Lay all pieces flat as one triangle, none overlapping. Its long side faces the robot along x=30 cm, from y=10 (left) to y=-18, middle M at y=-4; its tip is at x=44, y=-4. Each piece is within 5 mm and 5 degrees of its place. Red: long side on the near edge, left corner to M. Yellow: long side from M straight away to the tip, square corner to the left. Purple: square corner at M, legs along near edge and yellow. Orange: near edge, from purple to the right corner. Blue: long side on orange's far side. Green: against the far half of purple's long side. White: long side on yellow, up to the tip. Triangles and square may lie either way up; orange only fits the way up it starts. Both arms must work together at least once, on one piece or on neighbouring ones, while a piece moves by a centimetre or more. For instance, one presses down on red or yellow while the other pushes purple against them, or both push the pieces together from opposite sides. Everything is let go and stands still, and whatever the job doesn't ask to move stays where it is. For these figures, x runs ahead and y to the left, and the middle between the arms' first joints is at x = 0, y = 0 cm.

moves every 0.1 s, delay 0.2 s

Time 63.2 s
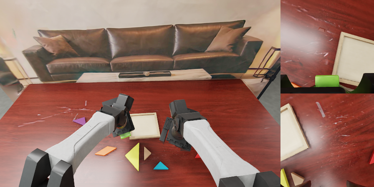C542 R535656338507593537591510459073 L481657353492584554592486535045

R530497499502519501500 L531480476503482494490
R529497499501518501500 L530479477503482494490
R530497499501519501500 L532478478503482495490
R530497499501519501500 L533479480504482495490
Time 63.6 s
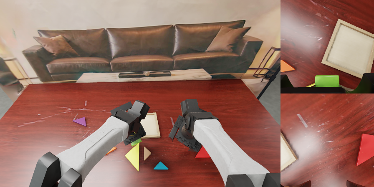C542 R545656339512593536582511444073 L492657343489586550587484547045

R530497500501519501500 L533483481504482495490
R531497502501519501500 L532497479501482497490
R532497503501520501500 L529508478498482499490
R529500503500519500500 L525511480498483500490
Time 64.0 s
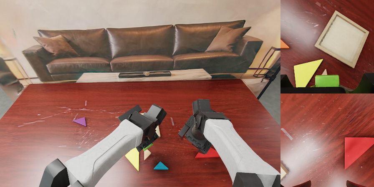C542 R555655338517593533571512430073 L505653336487585550579479557045

R531504502499520501500 L514518485497487503490
R531506501498520501500 L504520491497490504490
R528506500498518501500 L498518498498492504490
R523509500497515501500 L496515502499494504490
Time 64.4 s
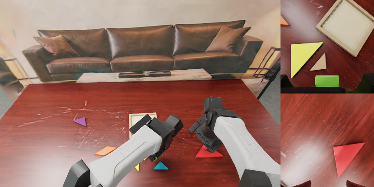C542 R566654340522593531557514419073 L513660329480588543574485566045

R516513499497512501500 L497509504501496502490
R512516499496510501500 L499503506502497501490
R510515498496509501500 L500500506503498501490
R507514498496507500500 L500499506503498500490
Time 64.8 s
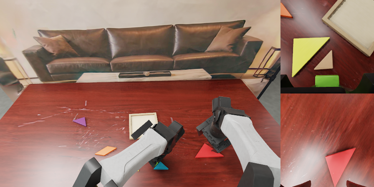C542 R572656340525593527547513413073 L512667327474589538572491569044

R504512498497505500500 L500498506503498500490
R502512498497503500500 L501495506503498500490
R501513498497503500500 L501494506504498500490
R501514498496503500500 L501494506504498499490
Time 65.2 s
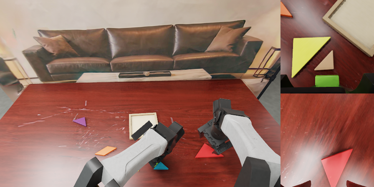C542 R574659340525594522543510410073 L511668327474589538572492569044

R501512498497503500500 L501494507504498499490
R501509499498502500500 L500494507504498499490
R501506499 L501494506504498499490
R501504500 L501494506504498499490
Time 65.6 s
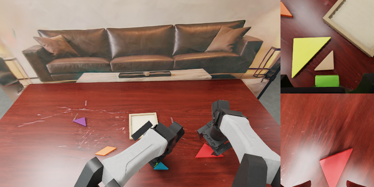C542 R574662339525595520542508410073 L511668327473589538572492569044

R501504500 L501494506504498499490
R501504500 L501494506504498499490
R501504500 L501494506504499499490
R501505500 L501494506503499499490
R501504500 L501494505503499499490
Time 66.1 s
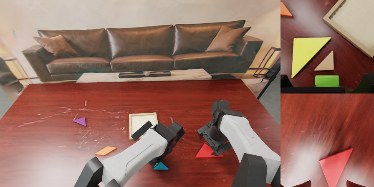C542 R574662339524595520542508410073 L511668328473588538572492569044

R501504500 L502494505503499499490
R501504500 L501494505503499499490
R501504500 L501494505503499499490
R501504500 L501494505503499499490
R501504500 L501494505503499499490
R501503500 L502494505503499499490
L502494505503499499490
L502495504
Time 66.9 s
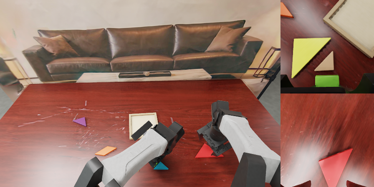C542 R574663339525595519541507409073 L511668328472588538571492570044

L502495504
L502495504
L503495503
L503495503
L503495503
L502495504
L503495504
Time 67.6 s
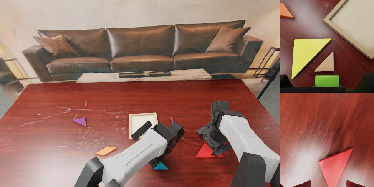C542 R574663339525595519541507409073 L511668328472588539571492570044

L503495503
L503495503
R499509497497500500500 L501499502500500500490
R499516496495500501500 L499503501
R499517496495500501500 L499504500499500501490
R498517496495500501500 L498508499
R498512496496500501500 L497510498498500502490
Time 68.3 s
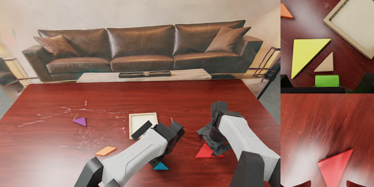C542 R574666339525596516541505409073 L511668328472588539571491570044

R499510497497500501500 L496511498497500503490
R498510497497500501500 L496513498497500503490
R498509497497500501500 L495512497497500503490
R499509497 L495510497497500503490
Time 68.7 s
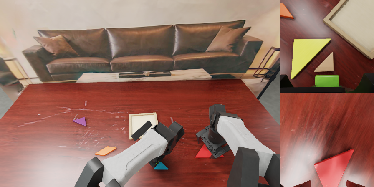C542 R574670338524596513541502409073 L511669328471588538571493570044

R499509497497500501500 L494510497497500503490
R499508497 L494510496496500503490
R499506497 L494510496497500503490
R499502498 L495508497497500503490
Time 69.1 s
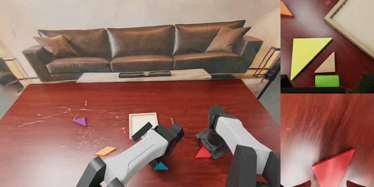C542 R574673337523597510541500409073 L510671328470588537571494570044

L495506498498500502490
L495506498498500502490
L496505498498500502490
L496505498498500502490
L496505498498500502490
L496505498498500502490
L496505498498500502490
L496504498
L497502499
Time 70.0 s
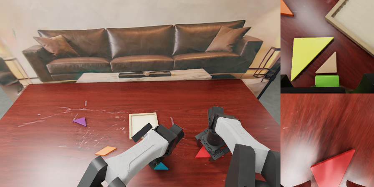C542 R574673337523597510541499409073 L510672327469588536571496570044

hold
hold
hold
R499500500500500500462 L499499500500500500527
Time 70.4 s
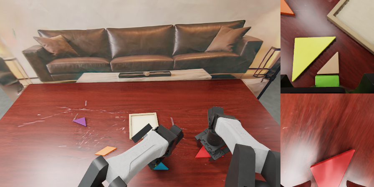C542 R574673337523597510541499409073 L509673327468588535571498570044

R499500500500500500462 L499499501500500500527
R500500500500500500475 L500499500500500500521
R499500500500500500490
R499500500500500500490
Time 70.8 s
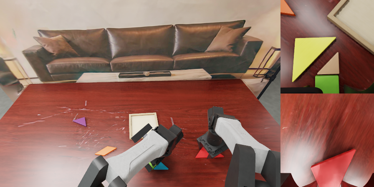C542 R573674337523597510541499409046 L509673327468588535571498570072

R499500500500500500490
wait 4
L502490502502500498500
L504481503503500497500
L504467505506500494500
L505453507509500492500
L505447507510500491500
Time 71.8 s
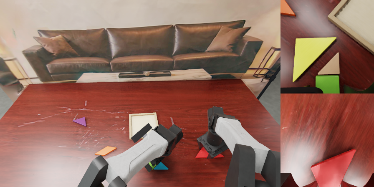C542 R573674337523597510540499409046 L509672327468588535571498570070

R500494501501499500490 L493445513512500492500
R501488502503499499490 L481450518513500495500
R501483504504500499490 L472458521512499498500
R501472505507499498490 L464471524511499501500
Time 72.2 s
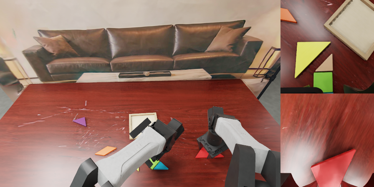C542 R573674337523597510540499409046 L509660330474587543570487570070

R500461507510499498490 L463481525511500503500
R500452509513500497490 L461487524510501505500
R501457509512500497490 L474487519509501504500
R489464505510500498490 L475484522510501503500
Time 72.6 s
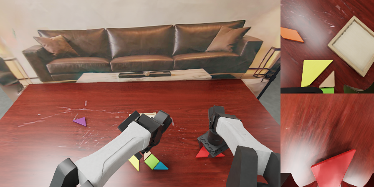C542 R574668338524596514540503409046 L496656336469582548569485571070

R478472500508500499490 L472482523511501503500
R468474497508500500490 L465482525511501504500
R474476500508500500490 L472482520509501503500
R473478501507501500490 L471482523510501504500
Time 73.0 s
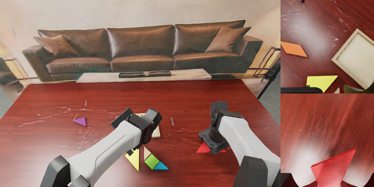C542 R569661337525595520540508409046 L487656341464578551569485571070

R471483500506502501490 L471483523510502504500
R464488496505502502490 L465483524511502505500
R471489496504501501490 L474483519509502504500
R469487497505501501490 L471481522510501504500
